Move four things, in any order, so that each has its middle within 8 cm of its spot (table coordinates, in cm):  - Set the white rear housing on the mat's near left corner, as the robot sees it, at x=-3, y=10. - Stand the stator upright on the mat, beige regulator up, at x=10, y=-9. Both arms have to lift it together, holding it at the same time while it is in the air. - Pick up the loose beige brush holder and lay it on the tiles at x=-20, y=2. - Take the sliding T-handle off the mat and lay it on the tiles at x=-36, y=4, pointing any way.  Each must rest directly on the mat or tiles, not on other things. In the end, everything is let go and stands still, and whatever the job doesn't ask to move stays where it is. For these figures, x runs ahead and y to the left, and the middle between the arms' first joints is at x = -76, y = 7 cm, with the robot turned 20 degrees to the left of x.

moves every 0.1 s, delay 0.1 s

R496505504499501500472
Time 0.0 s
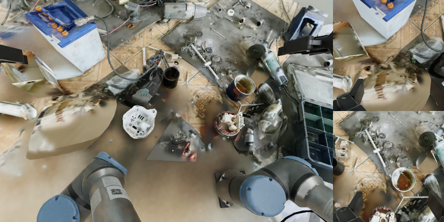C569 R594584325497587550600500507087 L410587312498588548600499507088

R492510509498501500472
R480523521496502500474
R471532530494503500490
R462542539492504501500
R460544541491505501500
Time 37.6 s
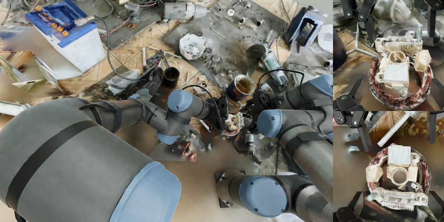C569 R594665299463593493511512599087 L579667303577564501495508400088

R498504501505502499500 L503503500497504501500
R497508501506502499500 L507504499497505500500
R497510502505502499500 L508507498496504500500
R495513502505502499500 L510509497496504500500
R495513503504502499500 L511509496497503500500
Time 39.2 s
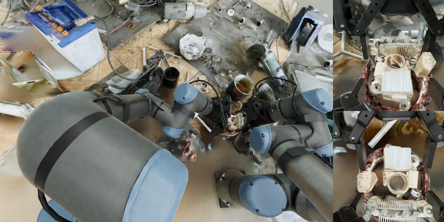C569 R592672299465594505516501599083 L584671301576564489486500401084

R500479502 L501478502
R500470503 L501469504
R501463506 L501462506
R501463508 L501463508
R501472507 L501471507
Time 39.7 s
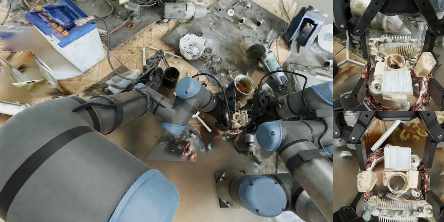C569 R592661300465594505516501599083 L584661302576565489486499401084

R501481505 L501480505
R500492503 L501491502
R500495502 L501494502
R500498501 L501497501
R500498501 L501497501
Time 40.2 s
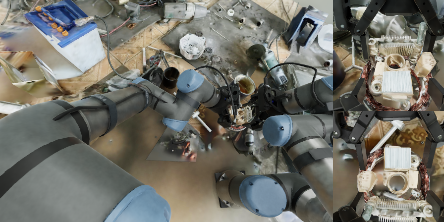C569 R592655302465594505516501599083 L584655304576564489486499401084

R500498501 L501498501
L500498501
L500498501
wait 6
R500496500 L500495500
R500491501500499500490 L500491500
R501480506500497500490 L501479505500498500490
R501472511500496500490 L502471510500496500490
R504469528500494500490 L504468526500494500490
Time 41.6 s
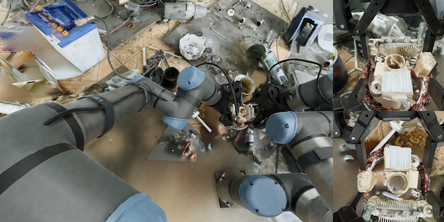C569 R592650303465593505514500599083 L585650305576564490487500401084

R505472541500494500490 L506472539500494500490
R507483555500494500490 L507483553500494500490
R508493557500494500490 L508493556500495500490
R508501560500494500490 L509501558500495500490
R509501561500494500490 L509501559500495500490
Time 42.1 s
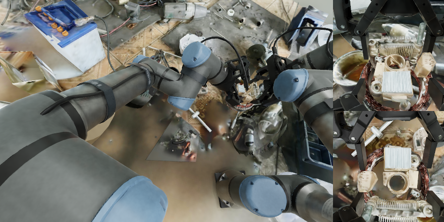C569 R595641321465593502506500600083 L587640322577564497496500400084

R508502560499495500490 L509502559500495500490
R508502561499495500490 L509502559499495500490
R508502560499495500490 L509502559500495500490
R508502560500495500490 L508502559500495500490
R508502560500495500490 L509502559500495500490
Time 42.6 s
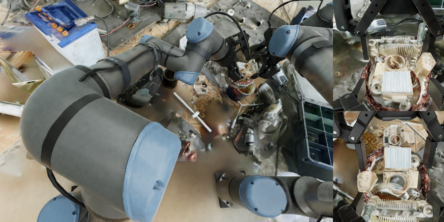C569 R599640352464593499497500600083 L591640352577564504505500400084

R508503560500495500490 L509503559499495500490
R508503561499494500490 L509502559499494500490
R508503560499494500490 L508502558499495500490
R508502561500494500490 L508502559500495501490
R509503560500495500490 L509503558500495501490
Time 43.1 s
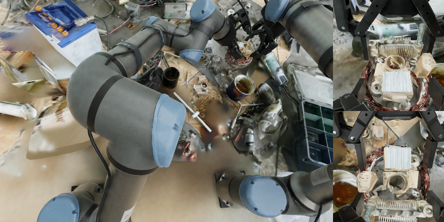C569 R603640380464593496489500599083 L595640380576564510513500401084

R509503561500494500490 L509503559500495500490
R509503560499495500490 L509504559499495500490
R508506559500495499490 L509506557500495500490
R508510557500494499490 L508510555500494500490
R506525544500496500490 L506525543500496500490
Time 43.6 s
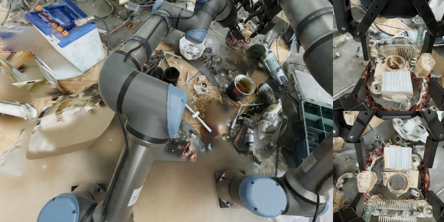C569 R607641407465593493481500598083 L599640406575564516521500402084

R504537532499497500490 L505538531
R503552514 L503553514
R501556507 L501557506
R500553500 L500553499
R500545499 L500546499
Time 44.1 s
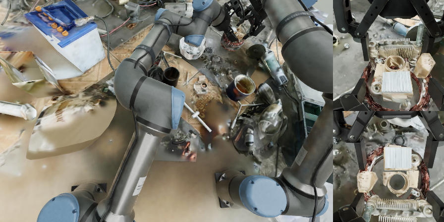C569 R608659418465593492478500597083 L601658417575564518523500403084

R500531499 L500531499
R501523499 L500524499
R500515499 L500516499
R500513500 L500514500
R500508499 L500509500
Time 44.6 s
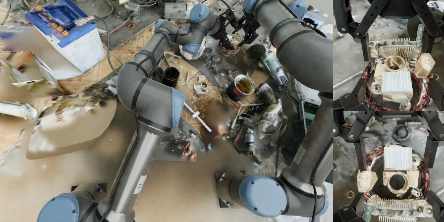C569 R608670418465593492477500597083 L601669417575564518523500403083

R500505499 L500506499
R500503499 L500504499
R500502499 L500503499
L500503500
L500503500
L500503500
L500503500
L500503500
L500503500
L500503500
L500503500
L500503500
R500501499500500500514 L500503500500499500514
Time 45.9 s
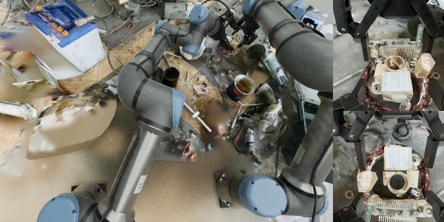C569 R609671418465593491477500597083 L601670417575564518523500403083

L500503500500499500505
L500502499500499500505
hold
R502494501 L495498498
R504488501 L490495497
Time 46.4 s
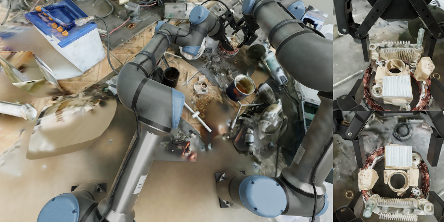C569 R609672417465593491477500597087 L601670417575564519524501403088

R508479503 L484490495
R510474503 L481487494
R513466503 L475481492
R513461502 L471476491
R514448497 L466464485
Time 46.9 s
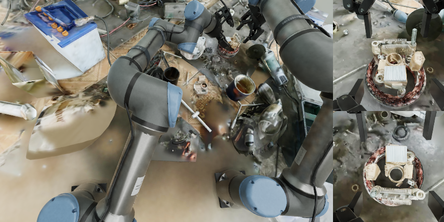C569 R612661418465593491477501597087 L593663415575564519524500403088

R512438491 L464455481
R508437483 L468450477
R503443478 L474453477
R500461481 L485467482
R499473486 L490479488
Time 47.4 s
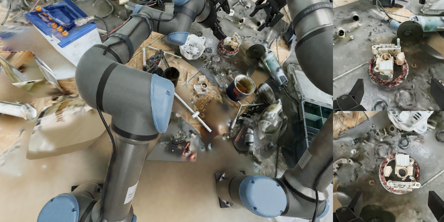C569 R615637412465593491477501597087 L579642407575564519524501403088

R500489494 L497493494
R500495497 L498499497
L500504498
L500504499
L500504499
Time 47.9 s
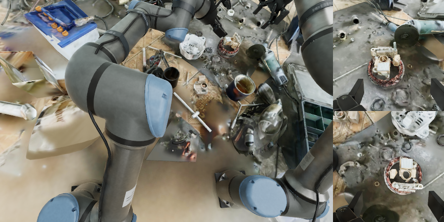C569 R615632409465593491477501597087 L577637405575564519524501403088

L500503499
L500504499
L500504499
L500504499
L500503499
L500502499
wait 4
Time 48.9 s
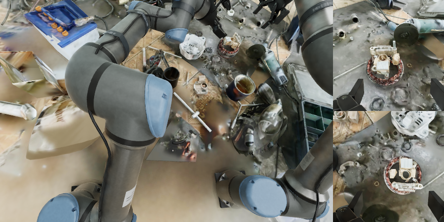C569 R615632410465593491477500597087 L577638404574564519524500403088

hold
hold
hold
hold
hold
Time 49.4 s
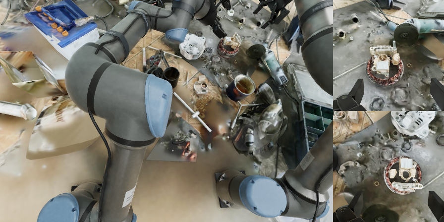C569 R615632410465593491477500597087 L577638404574564519524500403088

hold
hold
hold
hold
hold
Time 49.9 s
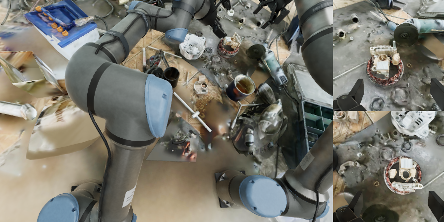C569 R615632410465593491477500597087 L577638404574564519524500403088

done
